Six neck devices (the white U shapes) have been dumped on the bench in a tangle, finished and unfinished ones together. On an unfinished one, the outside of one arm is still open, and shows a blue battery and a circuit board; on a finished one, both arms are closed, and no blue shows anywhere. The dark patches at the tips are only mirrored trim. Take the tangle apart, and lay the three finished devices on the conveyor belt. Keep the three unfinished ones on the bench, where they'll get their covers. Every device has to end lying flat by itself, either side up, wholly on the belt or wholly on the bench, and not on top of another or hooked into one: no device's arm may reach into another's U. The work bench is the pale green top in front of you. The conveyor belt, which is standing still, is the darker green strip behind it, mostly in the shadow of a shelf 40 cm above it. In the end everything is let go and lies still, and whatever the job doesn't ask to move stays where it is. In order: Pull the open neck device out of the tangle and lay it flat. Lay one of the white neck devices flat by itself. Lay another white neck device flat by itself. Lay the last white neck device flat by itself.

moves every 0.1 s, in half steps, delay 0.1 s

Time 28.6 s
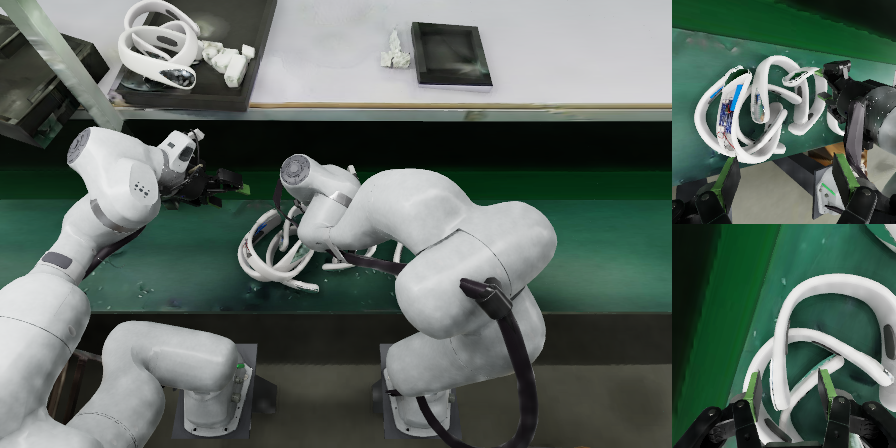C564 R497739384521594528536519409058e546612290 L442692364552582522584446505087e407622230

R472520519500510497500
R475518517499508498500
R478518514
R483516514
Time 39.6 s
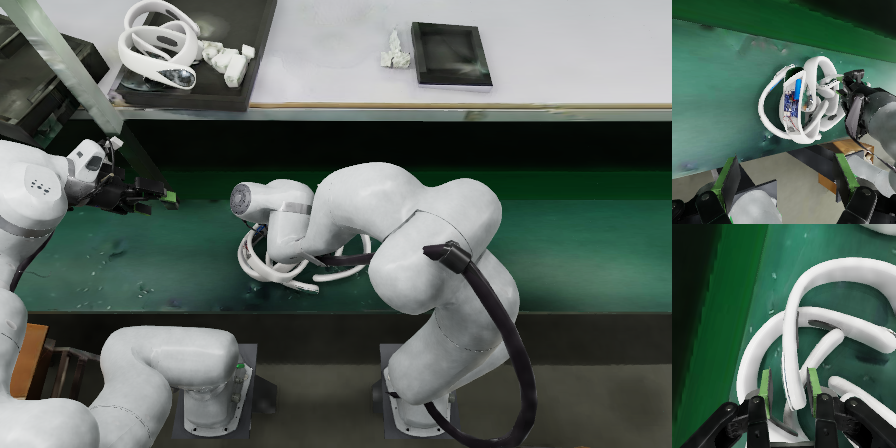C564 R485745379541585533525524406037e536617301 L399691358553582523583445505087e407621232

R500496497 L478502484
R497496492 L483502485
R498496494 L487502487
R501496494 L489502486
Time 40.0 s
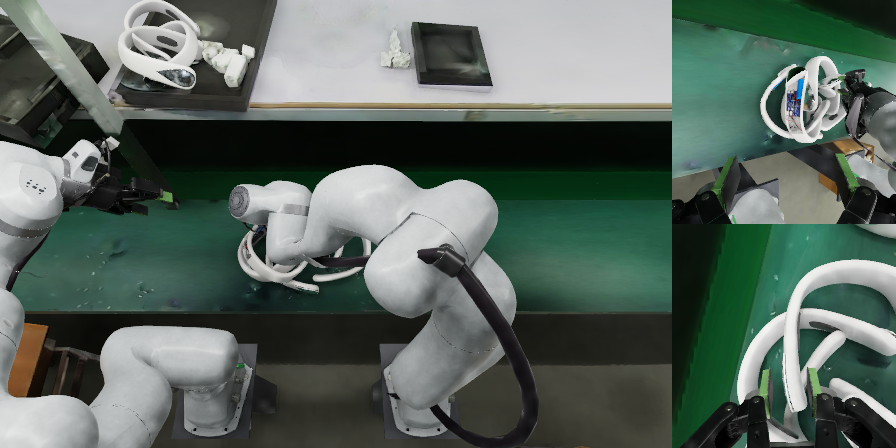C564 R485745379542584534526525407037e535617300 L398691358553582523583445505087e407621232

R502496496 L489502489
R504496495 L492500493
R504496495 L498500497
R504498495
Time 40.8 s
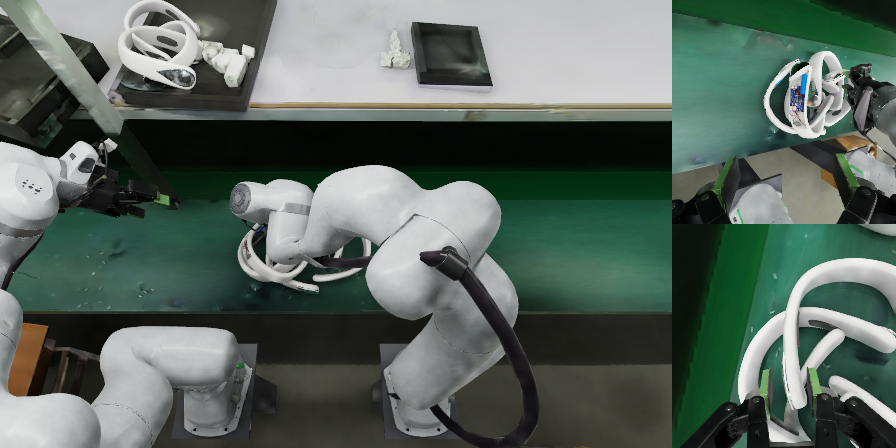C564 R485744378541585533525524406037e535616299 L396691356552583521584446505087e408620232

hold
hold
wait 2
R513524510
R522544518
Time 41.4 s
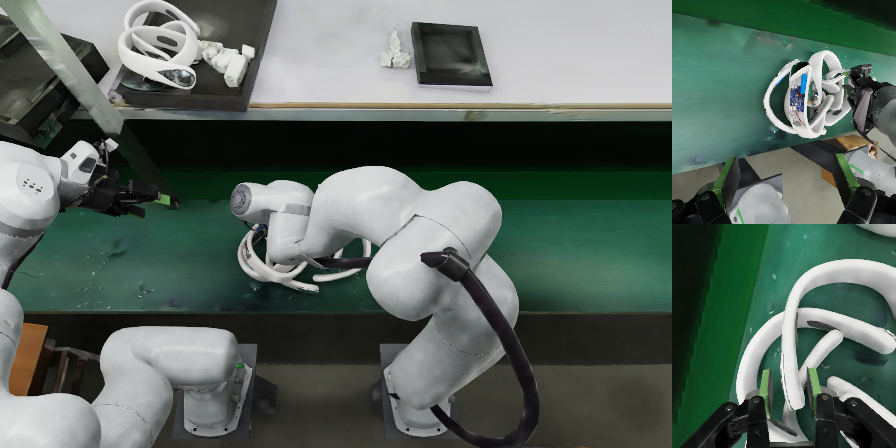C564 R486744378541585533526524406037e535616299 L396691356552583521584446504087e408620232

R528560523
R520552522
R514554525
R510550525503498498500
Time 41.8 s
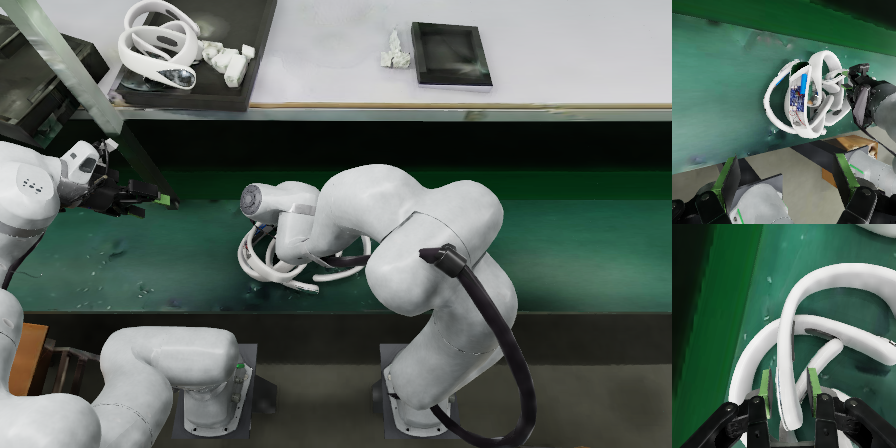C564 R490749379540586532525523406037e535617300 L396691356552583521584446504087e408620232

R509550528
R509548528
R507544525e477520528
R506540523e477520526
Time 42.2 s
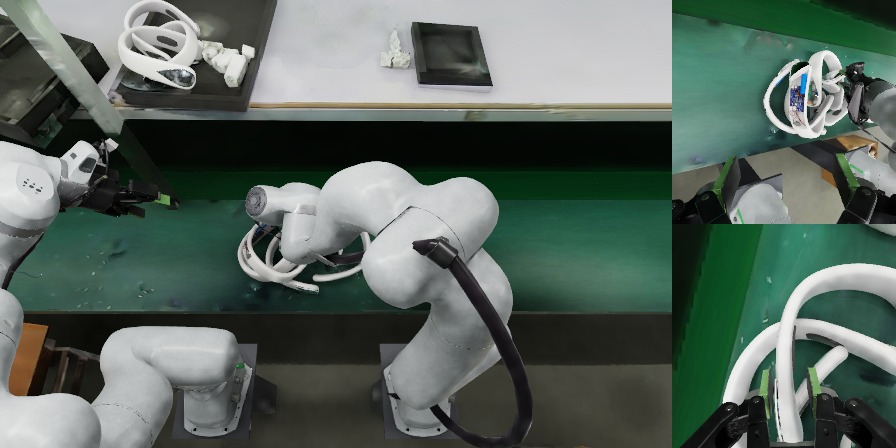C564 R492753381540586531526522406037e534618303 L396691356552583521584446504087e408620232

R503538523506500498500
R502536519506500498500
R502536519506500498500
R501534517506500498500
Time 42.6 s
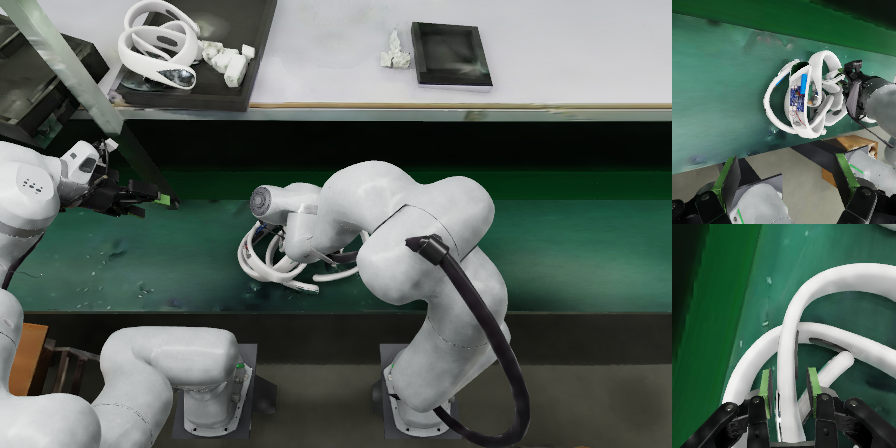C564 R493756382540586532526522406037e533619304 L396691356552583521584446504087e408620232

R499530516506500498500
R498526514506500498500
R495522514506502498464
R495520514506502498464
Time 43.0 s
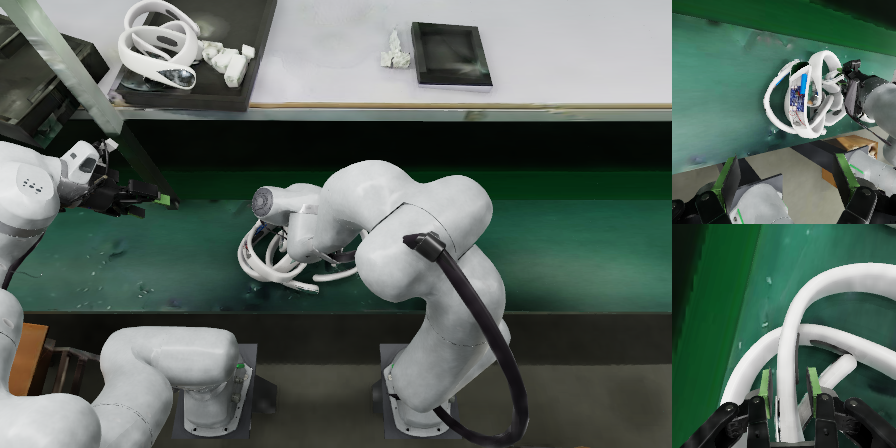C564 R494757383540586532527522406036e533619305 L396691356552583521584446504087e408620232

R495520514506502498464
R496522508503502498479
R496522505502502499482
R496522505502502499482
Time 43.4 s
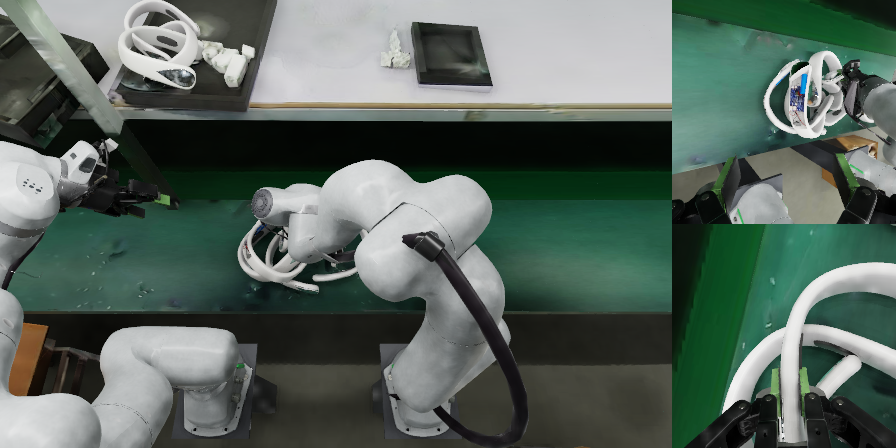C564 R494757384540585533527524407019e533620305 L396691356552583521584446504087e408620232

R496522505502502499482
R496522505
R496522505
R496522505
R496522505
R496522505
R496522505
R496522505
R496522505
R496522505
R496522505
R496522505
R496522505
R496522505
R499522506502502496490
R504502502
R509482498
R515456493
R523428490
R520430490
R517438486
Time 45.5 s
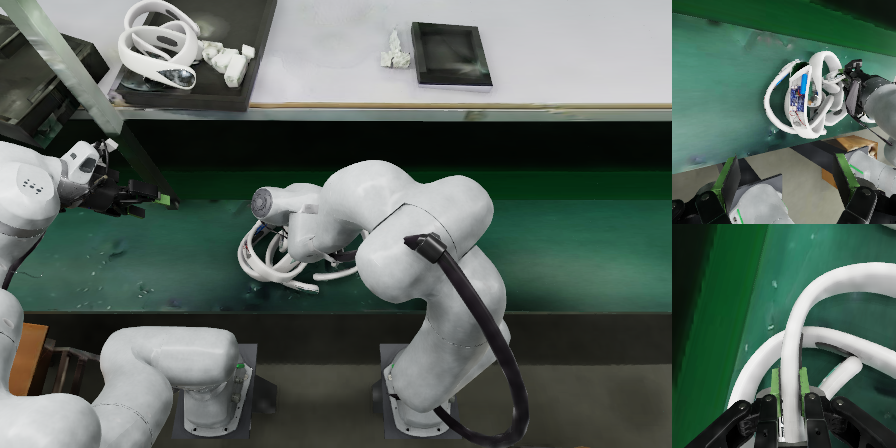C564 R494755384541585534526525407019e533619304 L396691356552583521584446505087e408620232

R515456483
R514472482
R512480483
R509480485
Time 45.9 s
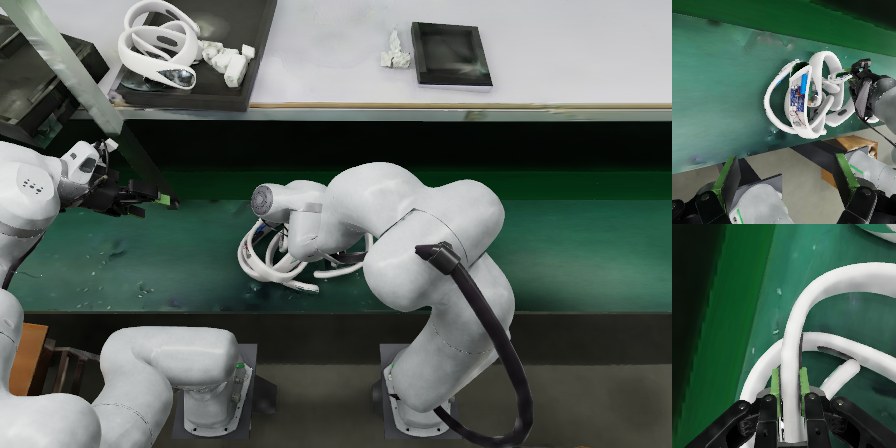C564 R495750384541584535526526407019e535617301 L396691356552583521584446505087e408620232

R507480489
R506482495
R506490498
R506496501
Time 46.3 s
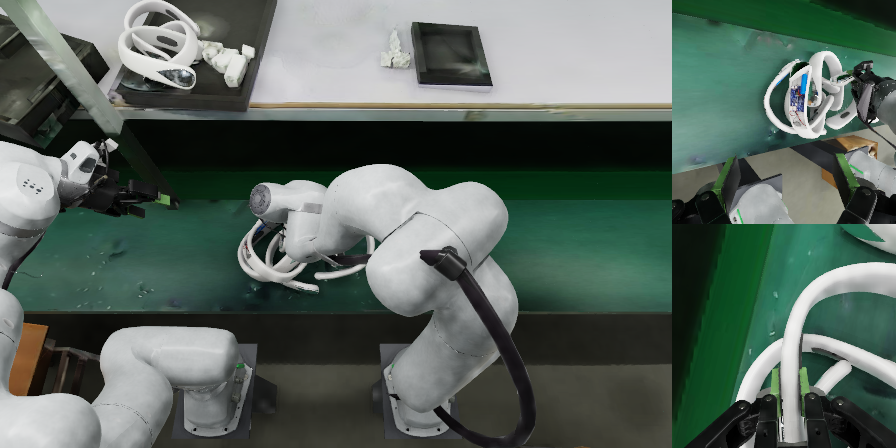C564 R496748382542584534527525407019e536616299 L396691356552583521584446505087e408620232

R504502502
R500504503
R497504502
R496504501
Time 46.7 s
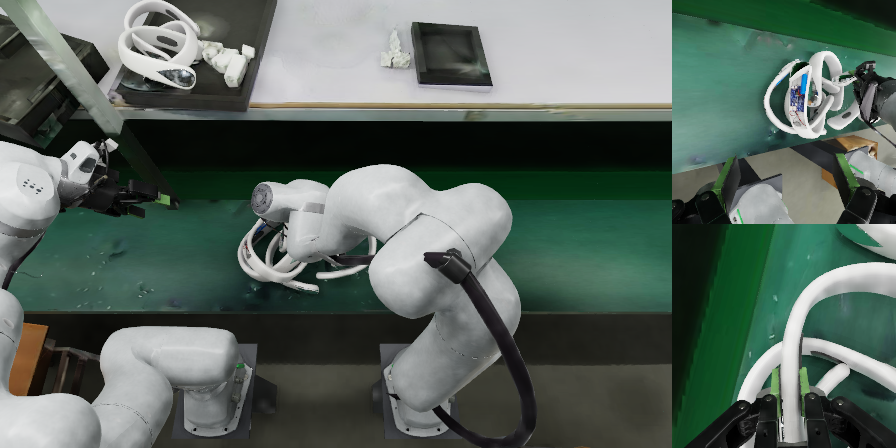C564 R497747382542584534526524407019e537616299 L396691356552583521584446505087e408620232

R496504501
R496504501
R497504502
R497504502
R497504502
R497504502
R497504502
R497504502
R497504502
R497504502
R497504502
R517486512499490498490
R538466519498480497490
R562452528495468494490
R583438532497462492490
R588434525499464493490
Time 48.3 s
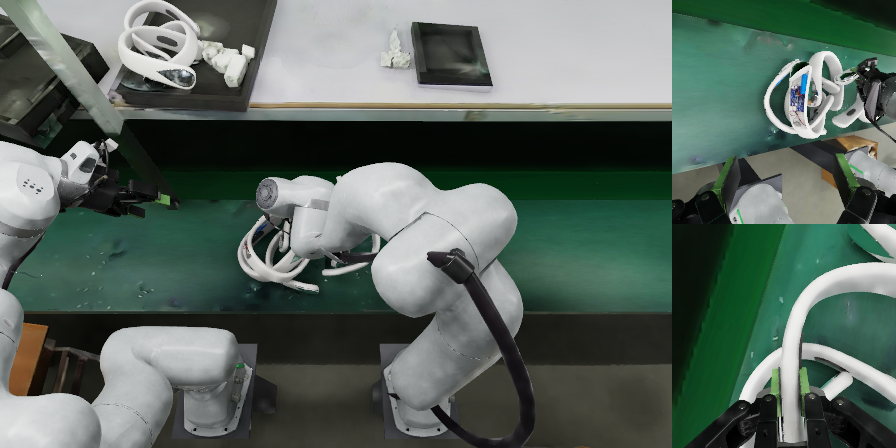C564 R500746385540585534535520409019e539615298 L396691357552583521584446505087e408620232

R596438522502462493490
R597446521502460493490
R590456518502462493490
R592472524501460492490
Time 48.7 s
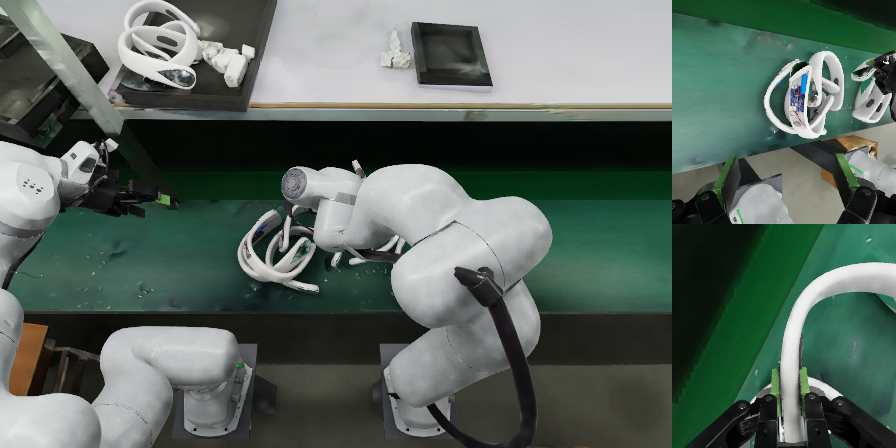C564 R512740391535585539551517416019e546612293 L396691357552583521584446505087e408620232

R590482531501460492490
R582490530501462492490
R576504539500462490490
R570512544500460490490
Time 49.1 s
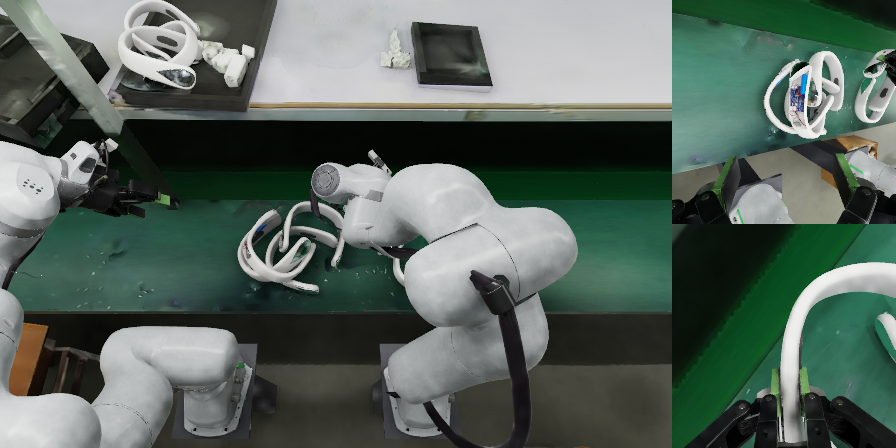C564 R524739397531585544565515426019e550611291 L396691357552583521584446505087e408620232

R561518546498462491490
R553534555497462492490
R549544563495460491490
R540546568497462490490
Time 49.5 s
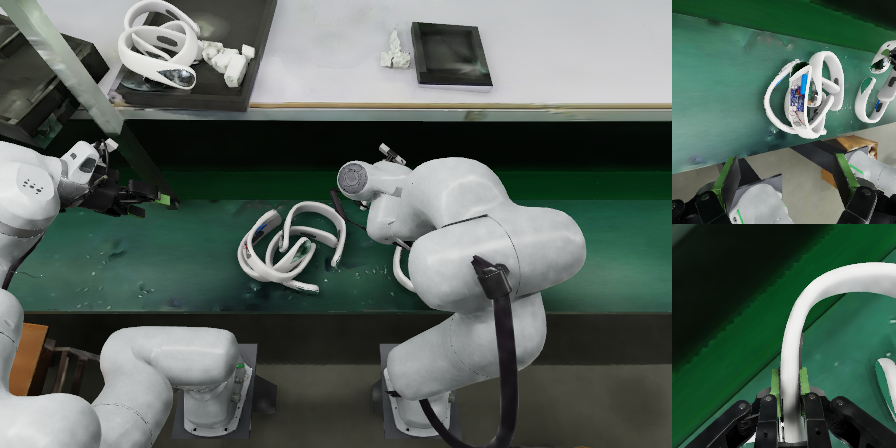C564 R533741403525584547578512438019e552612294 L396691357552583521584446505087e408620232

R537550580497462490490
R533552588497460490490
R531548585498462491490
R530550588498460491490
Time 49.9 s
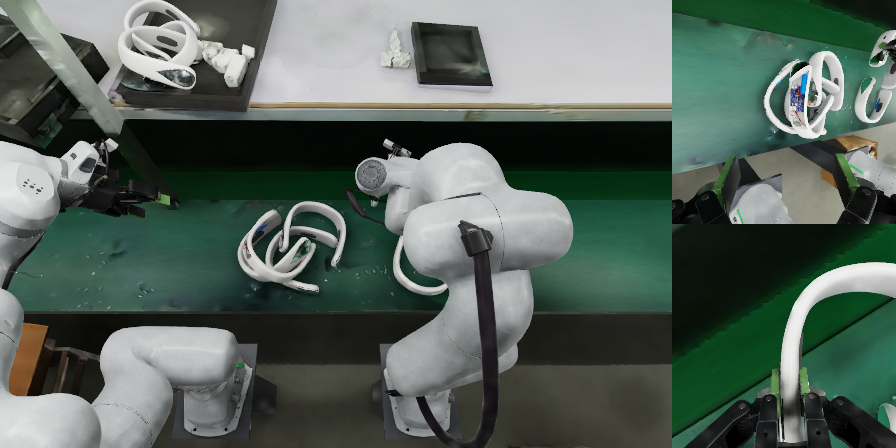C564 R539748412519585549588507453019e553616305 L396691357552583521584446505087e408620232

R530550591497458490490
R528546585497460490490
R528548587498460491490
R526550589498460491490
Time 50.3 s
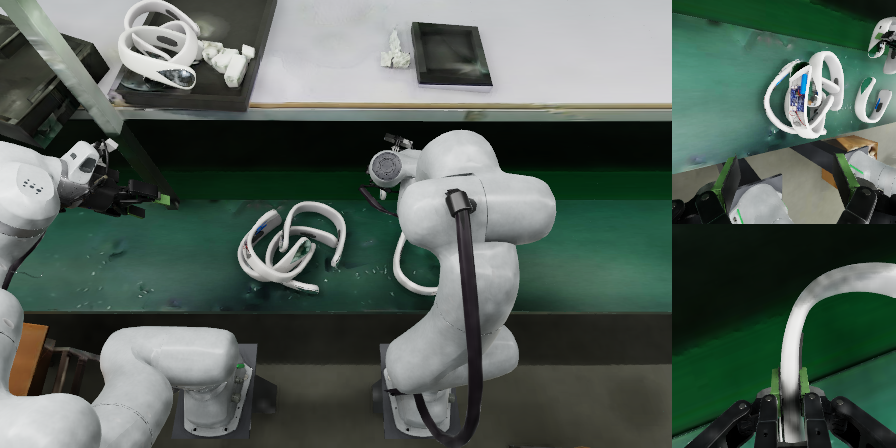C564 R544755423513586550595503469019e553622317 L396691357552583521584446505087e408620232

R523544581498462491490
R521546580498464491490
R515544575498468494490
R509538567498470497490
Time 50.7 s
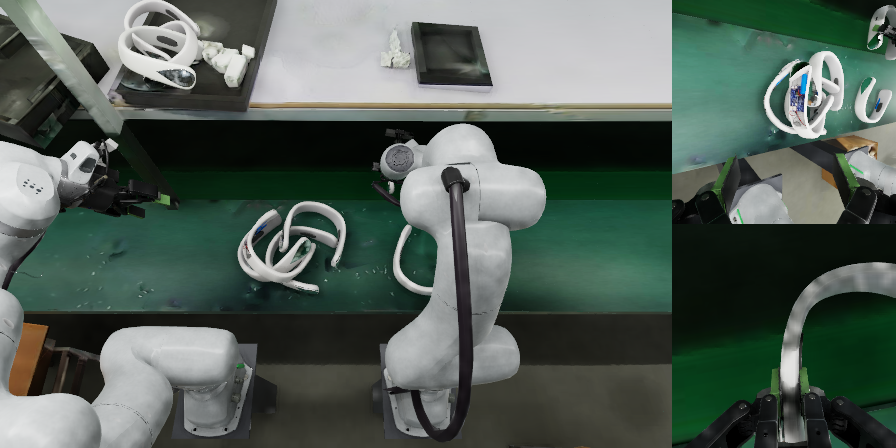C564 R549761433508586550599498486019e556629327 L396691357552583521584446505087e408620232

R504534558499476498490
R503528546499480498490
R502524539502484499490
R497520532502488499490
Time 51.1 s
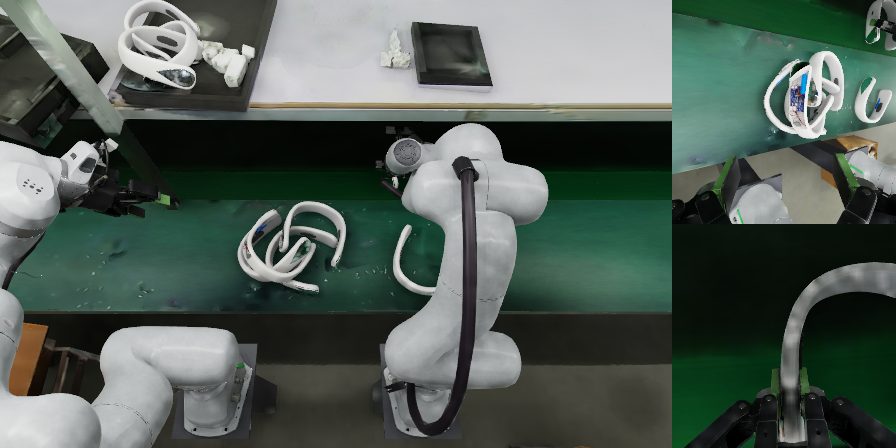C564 R551766440504587549600497498019e562635333 L396691357552583521584446505087e408620232

R495514526502490499490
R494514522502492499490
R494514518
R495516516
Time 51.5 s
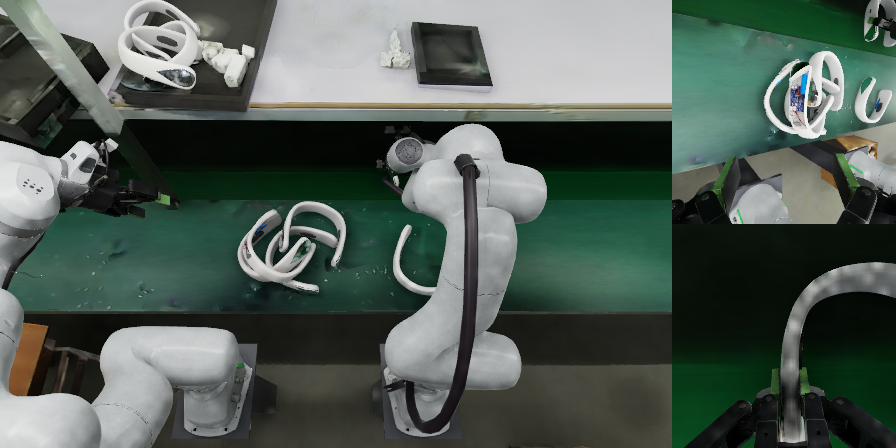C564 R551769443503587550600496501019e564638335 L396691357552583521584446505087e408620232

R497518515
R497514515
R497510512
R497504510
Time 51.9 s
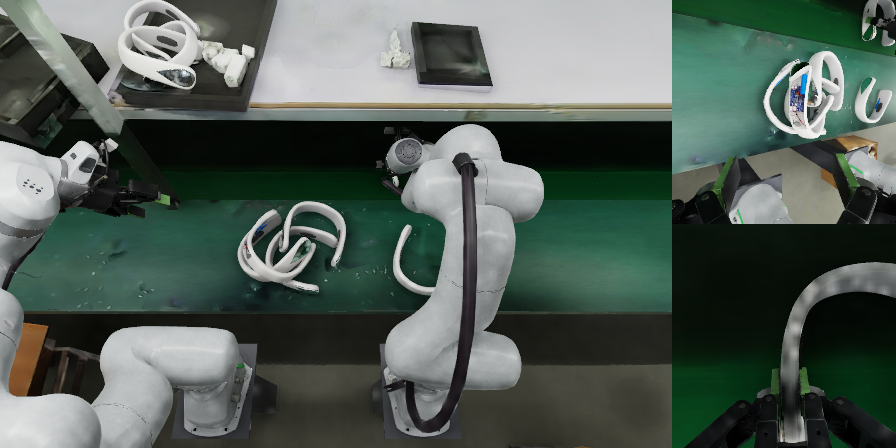C564 R551771444503587549600496501019e564640337 L396691356552583521584446505087e408620232

R497502510
R498500507
R498500507
R499500506
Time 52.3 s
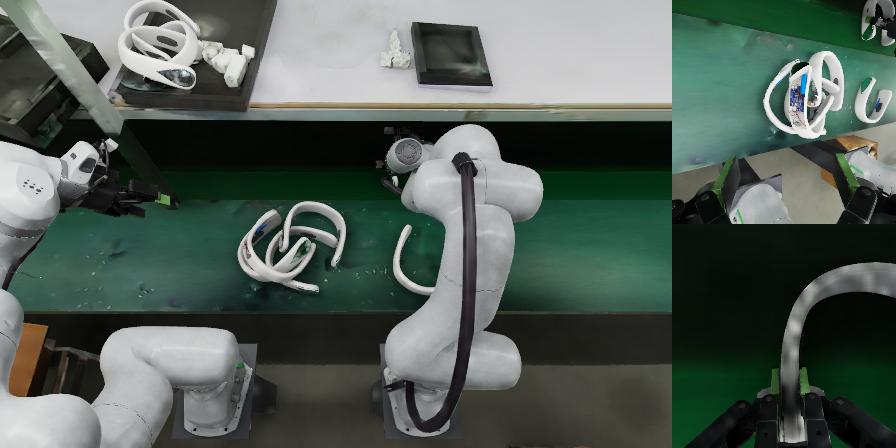C564 R551771445502587550600497501019e564641337 L396691356552583521584446505087e408620232

R501502504
R500502503
hold
hold
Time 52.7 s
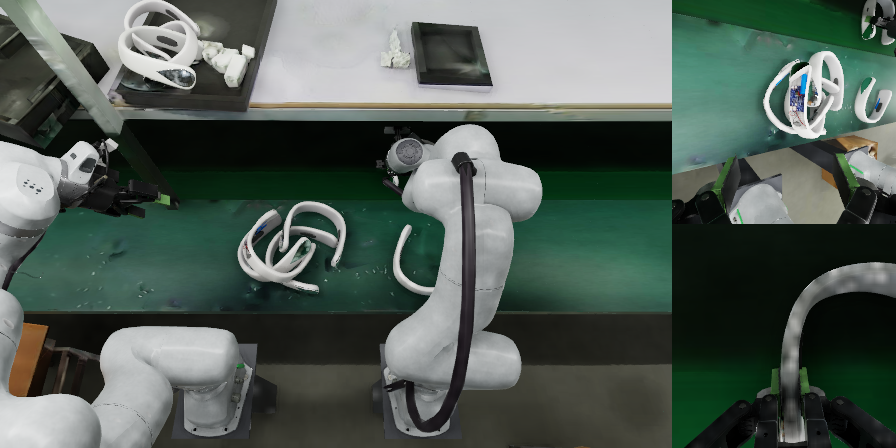C564 R551772445502587550600496503019e564641338 L396691356552583521584446505087e408620232

hold
hold
hold
hold
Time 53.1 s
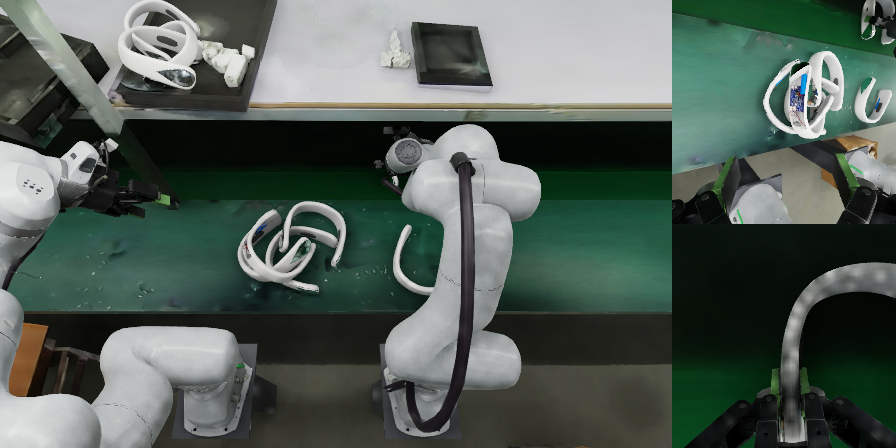C564 R551772446502586550600496504019e563641338 L397691356552583521584446505087e408620232

R502498499498502501540
R499498498498502501540
R499498498498502501540
R500500497498502501530
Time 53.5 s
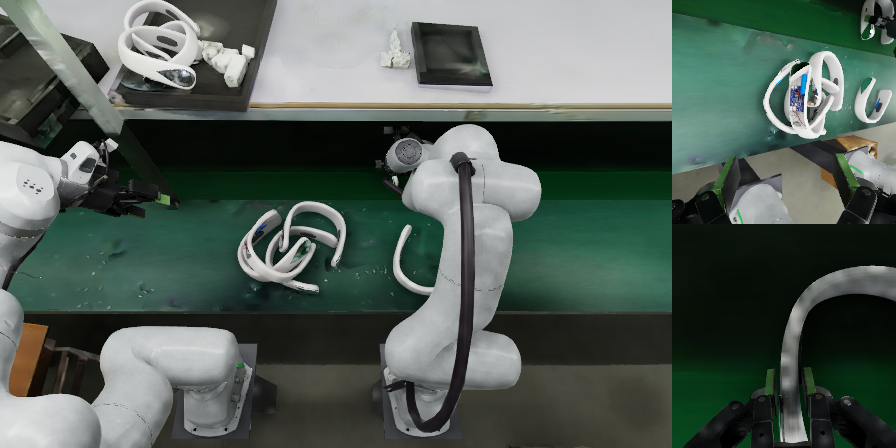C564 R551772446502586550600496504034e563641338 L397691356552583521584446505087e408620232

R501502494498502501518
R502502493498502501506
R502502493
R499504493
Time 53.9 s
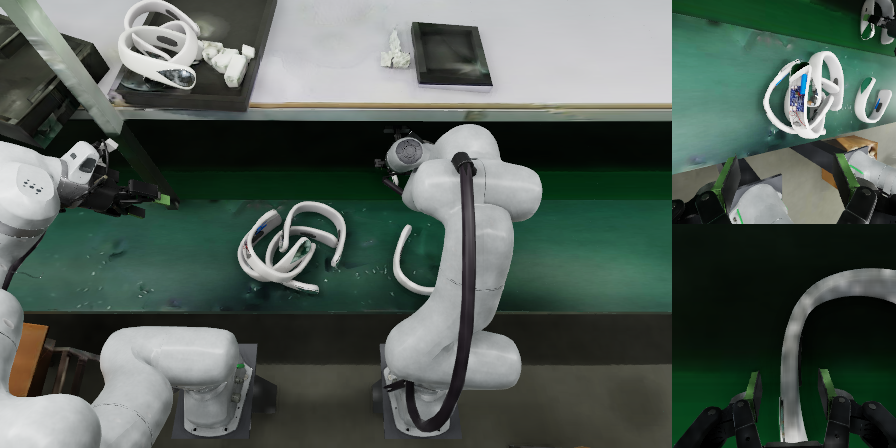C564 R551771446502586551600496503058e564641338 L397691356552583521584446505087e408620232

R499504493
R499502493
R498502494
R499502496
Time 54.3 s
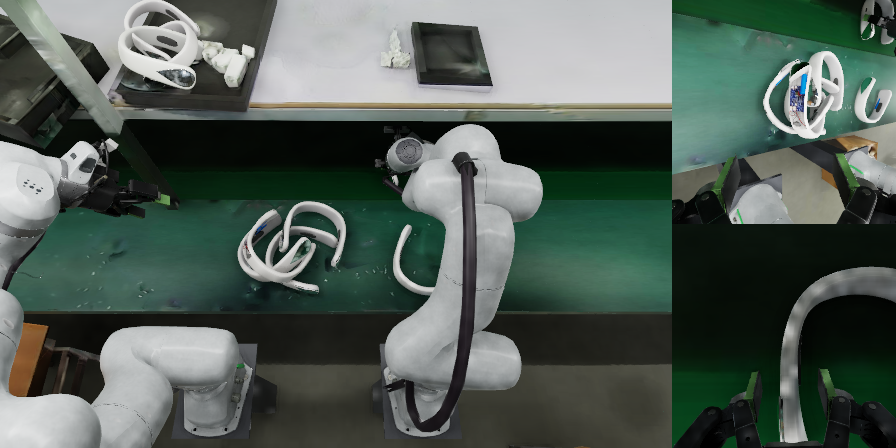C564 R551771446502586550600496503058e564641338 L397691356552583521584446505087e408620232

hold
hold
hold
hold
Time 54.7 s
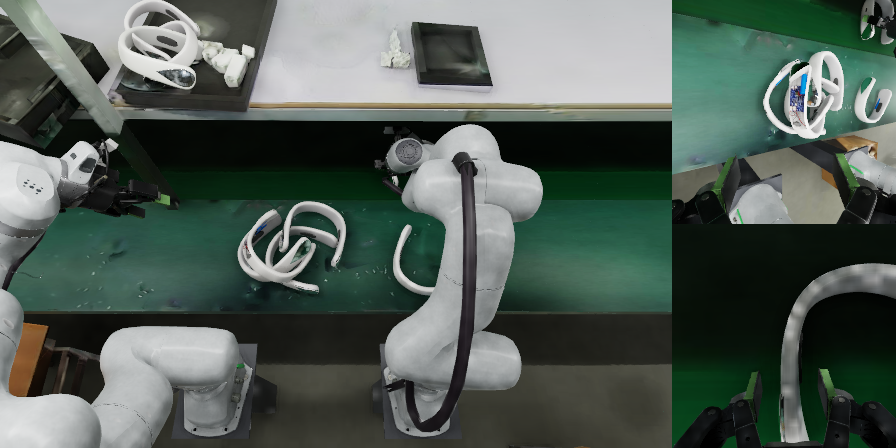C564 R551772445502587550600496503058e564641338 L397691356552583521584446505087e408620232

hold
R499470483
R499442466
R493408445499504498500
R492382428499506498500
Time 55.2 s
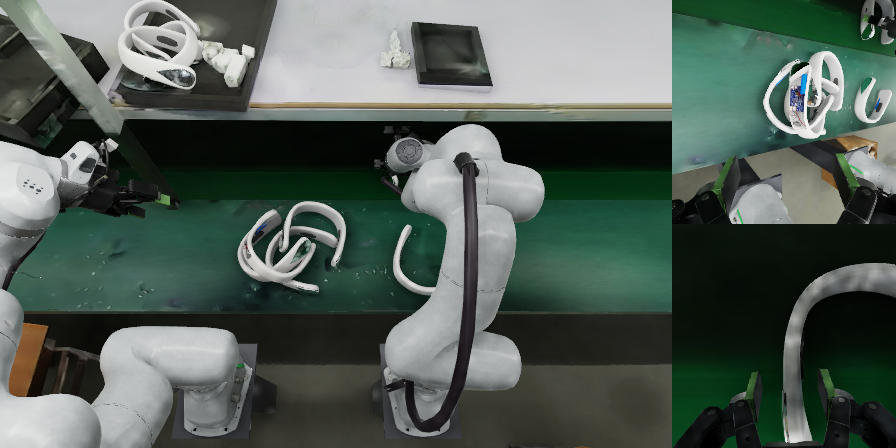C564 R550769444501587550600498502058e564639336 L397691356552583521584446505087e408620232

R471394421497516500500
R453418420494524499500
R443446427493528501500
R429466439494532502500
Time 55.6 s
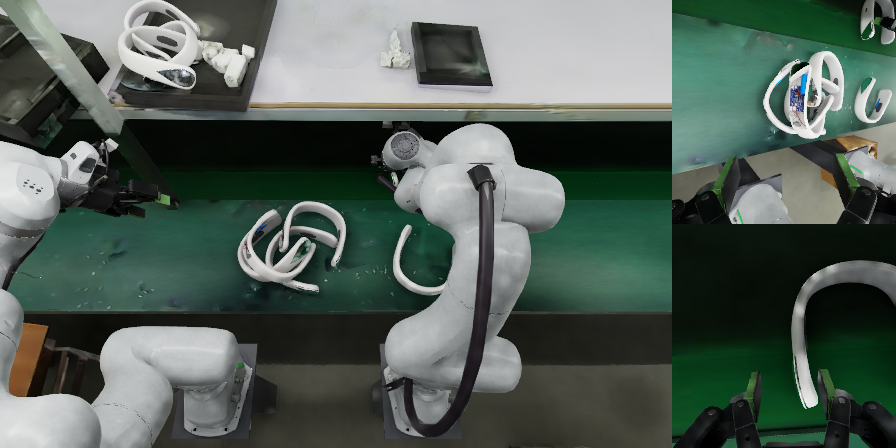C564 R546756436504587548600498495058e563628325 L397691356552583521584446505087e408620232

R423474446495536504500
R427476455496534505500
R425474459496536505500
R425472459498536507500
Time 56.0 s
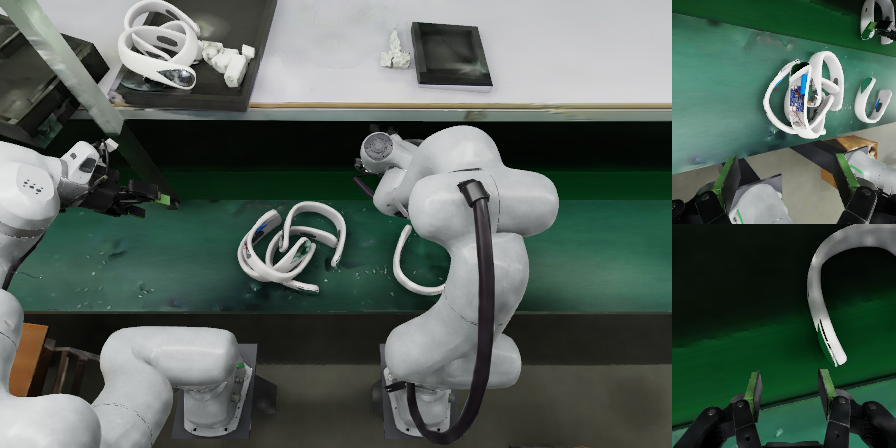C564 R534754427510590543598499479058e557623319 L397691356552583521584446505087e408620232

R430472463499534506500
R428470463499536506500
R425470462498538504500
R429472467498536504500
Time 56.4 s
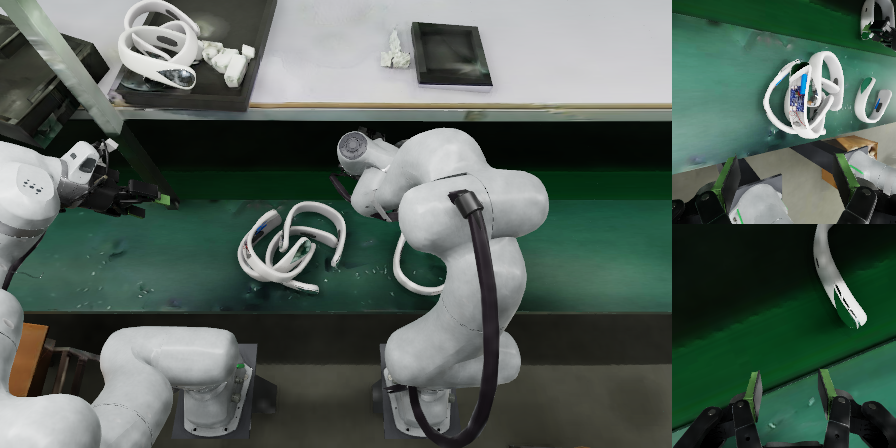C564 R522752421515591538593501463058e552621316 L397691356552583521584446505087e408620232

R423470469501536504500
R421470473501536504500
R424472481501534504500
R420472482501536504500
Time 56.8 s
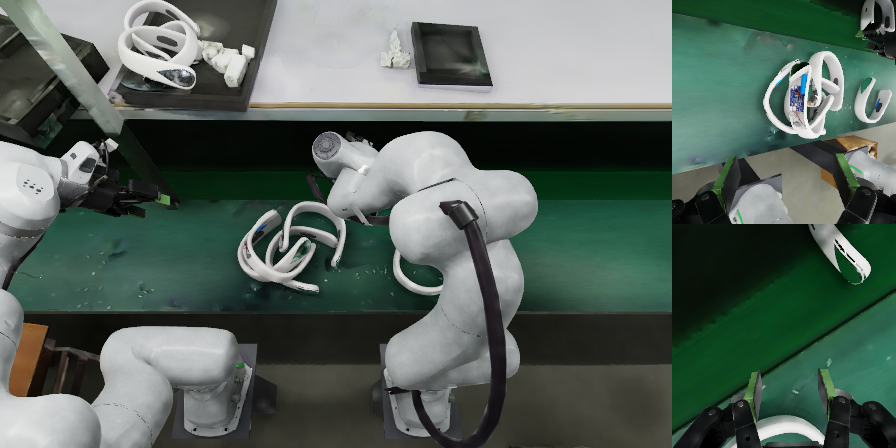C564 R511750413519593532585500448058e547620313 L397691356552583521584446505087e408620232

R416472484501536504500
R419474487502536506500
R413476486502536506500
R411480486501538507500
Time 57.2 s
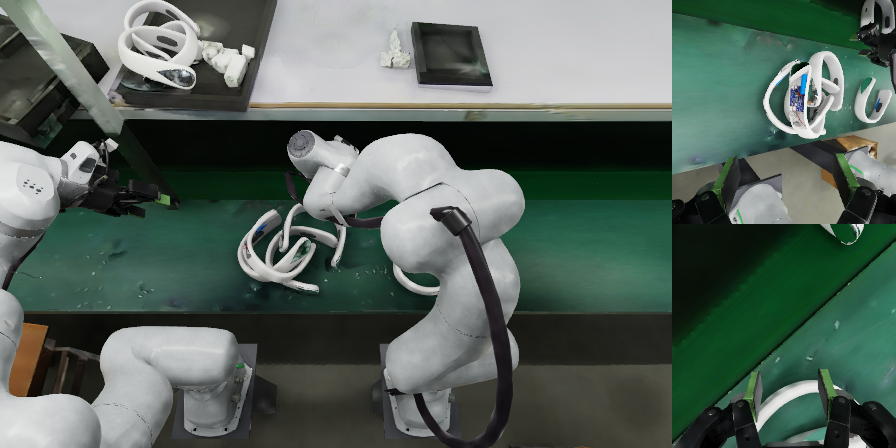C564 R499748407523594526575500434058e544620312 L397691356552583521584446505087e408620232

R413486489499536506500
R409490490499536506500
R408496493498536507500
R411502496498534507500
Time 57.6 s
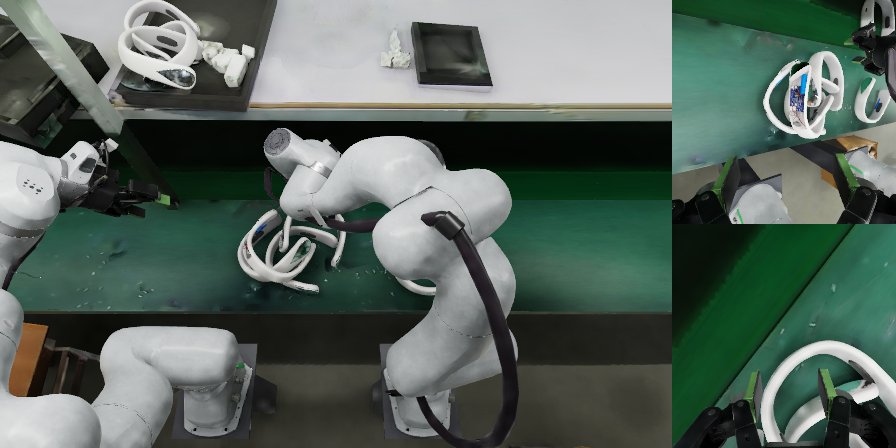C564 R488745400525595521563500423058e540620311 L397691356552583521584446505087e408620232

R429504507499526506500e462526527
R440510511501524504500e464526525
R448512515501522504500
R454512516502522503500
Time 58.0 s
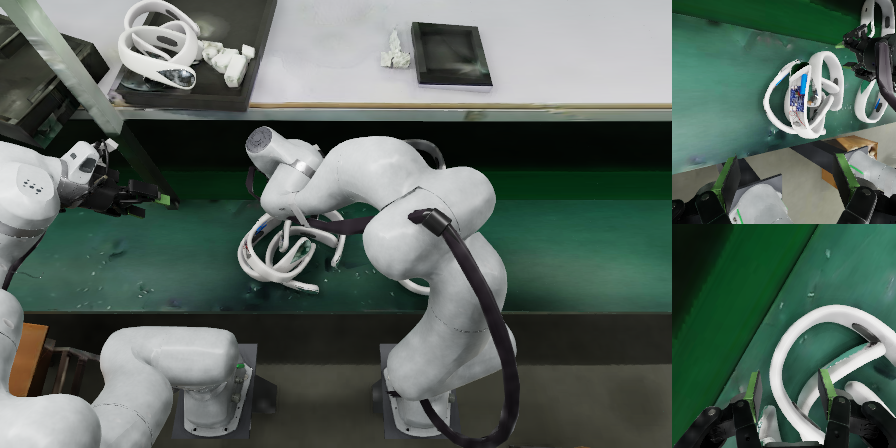C564 R479745396525596515554500416058e536622312 L397691356552583521584446505087e408620232

R458512518502520503500
R463510521502518503500
R466508521502516503500
R469508522504514502500
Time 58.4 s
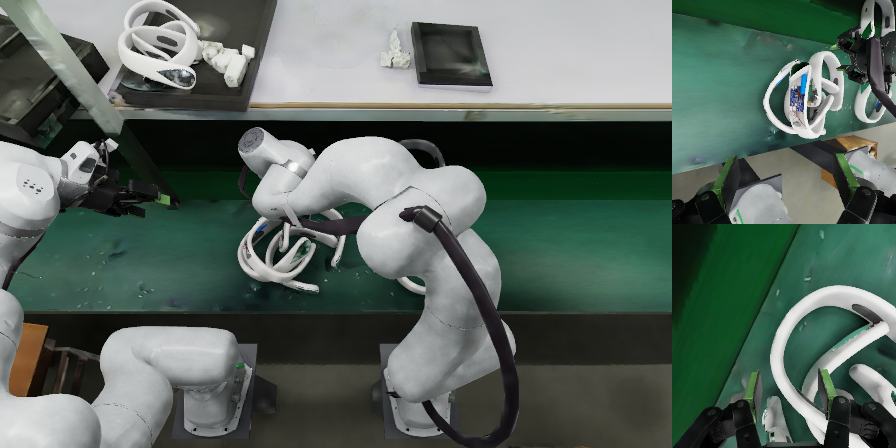C564 R475746394525596513548499412058e534624314 L397691356552583521584446505087e408620232

R470508521503514500500
R469508519503514500500
R472506522503512500500
R477504526504510502500
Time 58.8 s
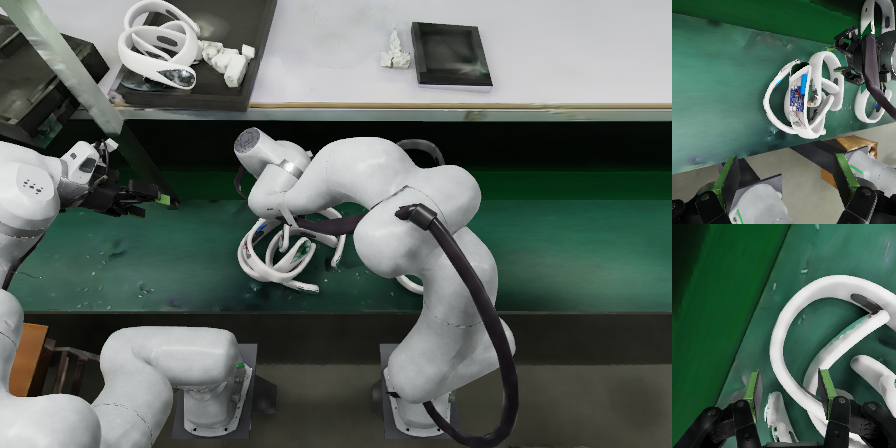C564 R472747393525596511544499410058e533625315 L397691356552583521584446505087e408620232

R482504526504508502500
R485504527504506502500
R485502527504506502500
R485502527504506502500
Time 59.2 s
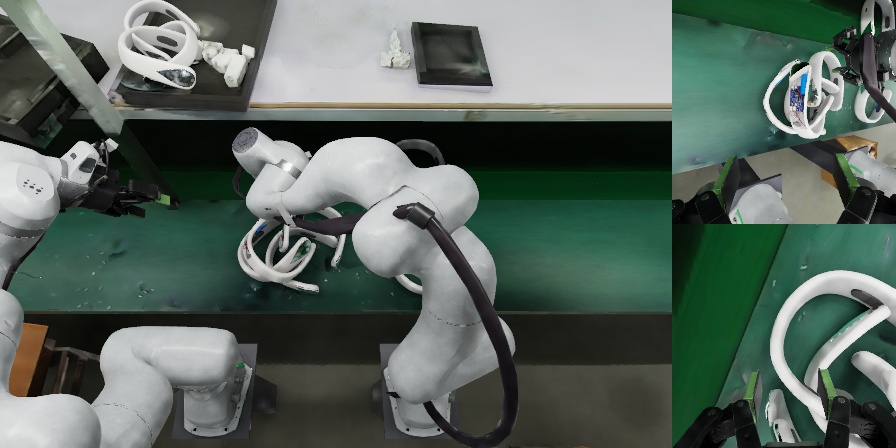C564 R472747393525596511543499410058e532625315 L397691356552583521584446505087e408620232

R487504525503506500500
R491504517
R495504509
hold
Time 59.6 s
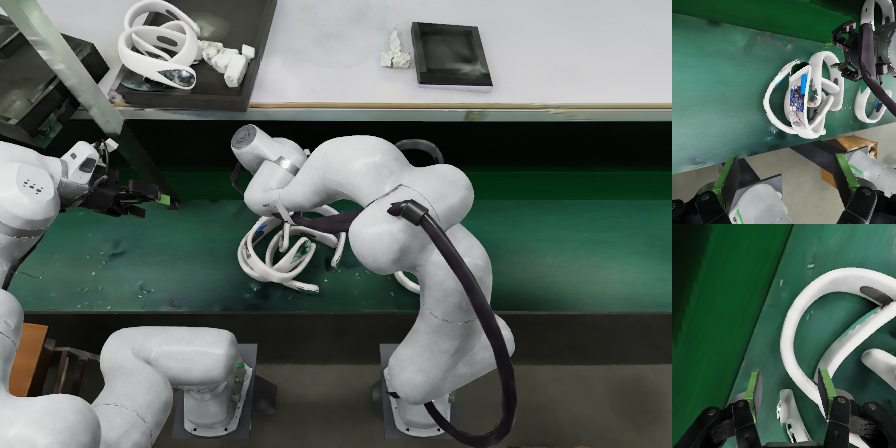C564 R470748396524596511541500409058e531627317 L397691356552583521584446505087e408620232

hold
R503494498
R503494498
R503496498
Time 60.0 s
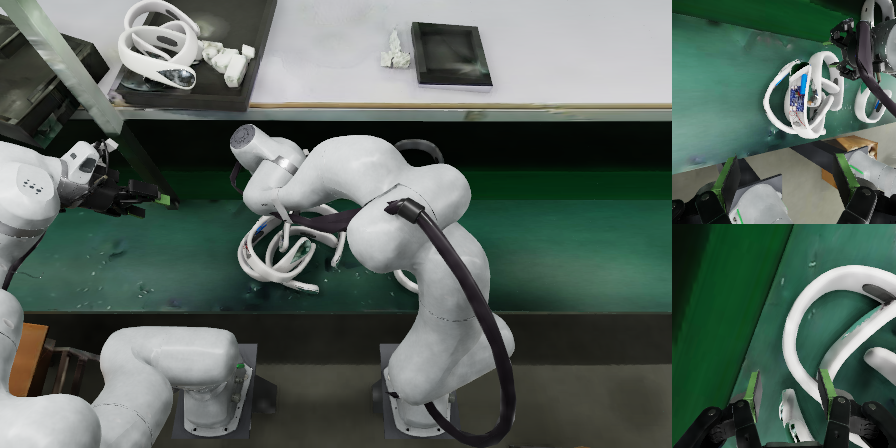C564 R469748397525596511540500409058e530628317 L397691356552583521584446505087e408620232

R503496498
R504496499
R504496499
R504496499
R504496499
R504496499
R504496499
R504496499
R503496498
R503498498
R503500498
R503500498
R503502498
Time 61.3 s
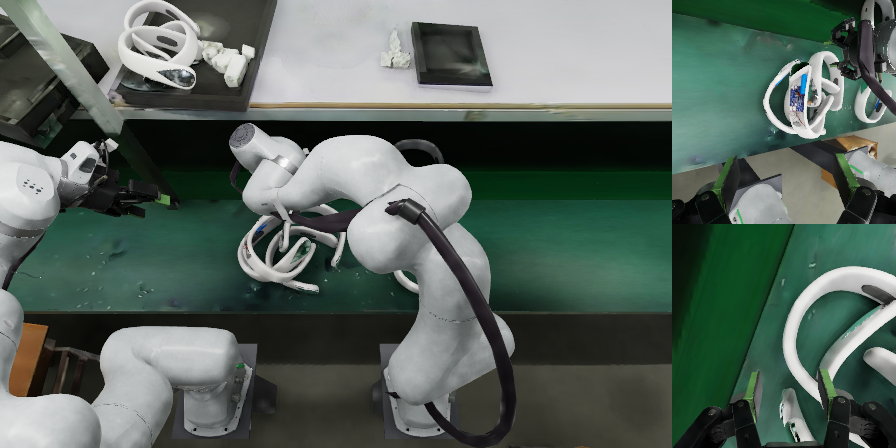C564 R470747397525596511540500409058e530627317 L397691356552583521584446505087e408620232

R503502498
hold
hold
hold
hold
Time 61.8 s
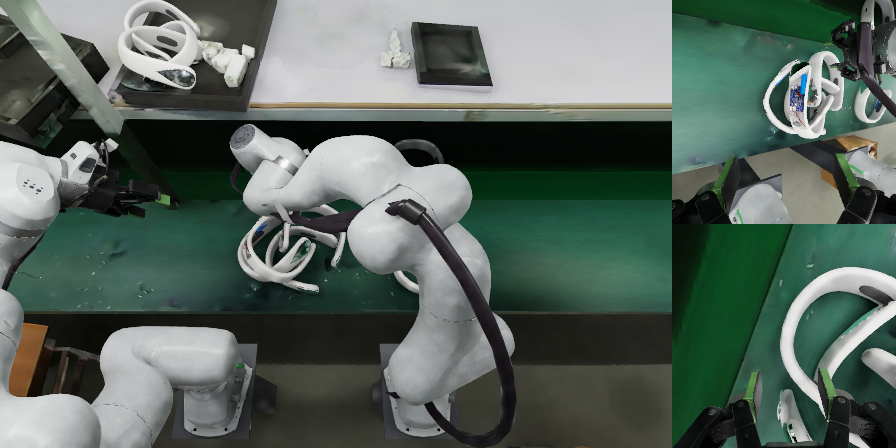C564 R470748396525596511541500409058e531627317 L397691356552583521584446505087e408620232

hold
R506528505503498500500
R513552507
R512554506
R512562509
R506564511
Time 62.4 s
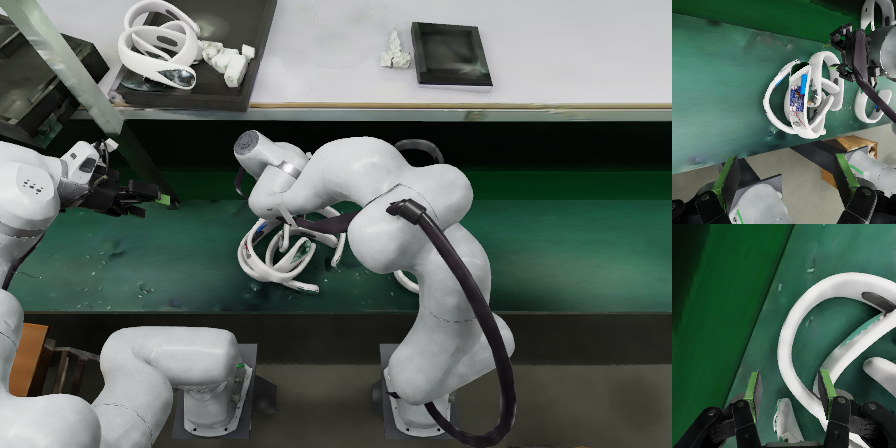C564 R473751396526596513542501409058e531627317 L397691356552583521584446505087e408620232

R503562513
R499560516
R497554515
R497548515
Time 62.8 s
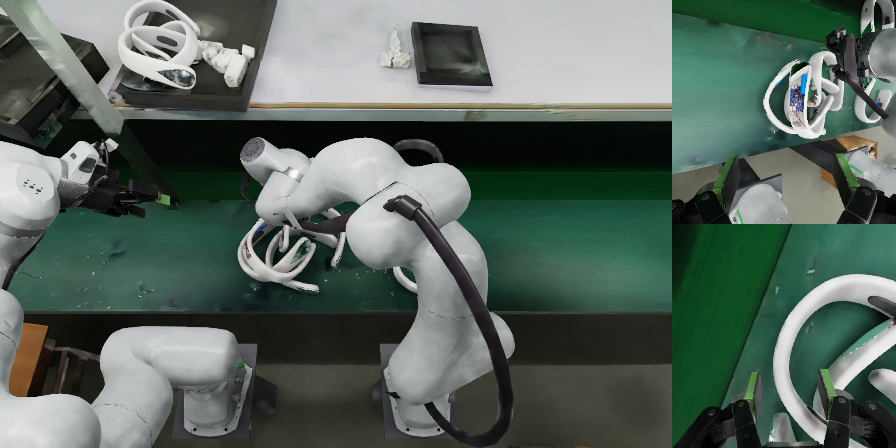C564 R475758396526596513542501409058e530629319 L397691356552583521584446505087e408620232

R495542514
R493534513
R494534512
R494534512
